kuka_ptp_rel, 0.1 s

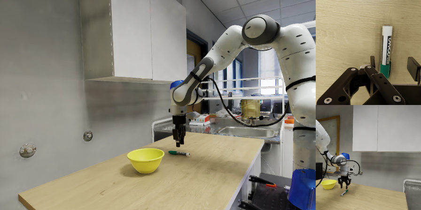R joints -4 13 -2 -124 0 137 -13, 555 -54 64, -1 1 -100, -14 99 1, 55. Camera 63 804 340, 59 -80 -5, -80 -59 -4

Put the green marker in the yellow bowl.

PTP_REL {A1 -0.01, A2 0.65, A3 0.00, A4 -0.13, A5 0.02, A6 0.79, A7 -0.01}
GRIP(55.3)
